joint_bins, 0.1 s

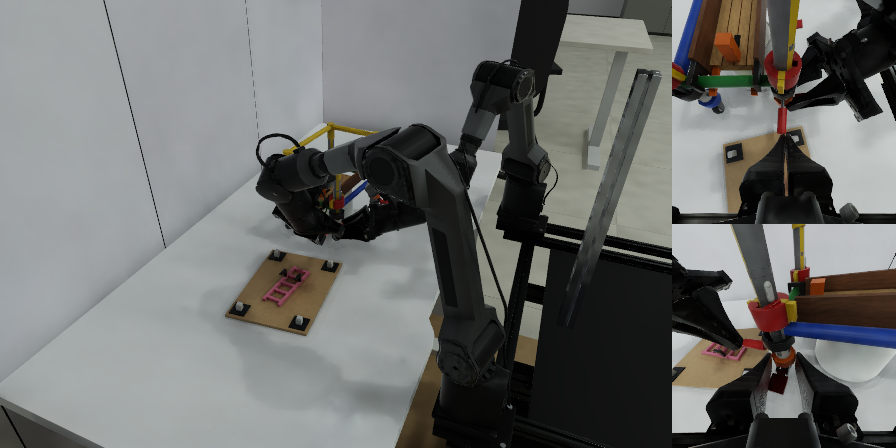R joints 68 118 -52 64 -54 -17, 315 30 56, 89 26 -36, 21 -96 -17, 30. L joints -15 108 -75 -36 62 99, 333 103 76, -8 -52 -85, -99 11 2, 0. Camera -31 842 643, 34 -77 -55, -91 -41 0

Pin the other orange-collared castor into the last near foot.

128 128 128 128 128 128 49 127 128 127 128 127 127 0
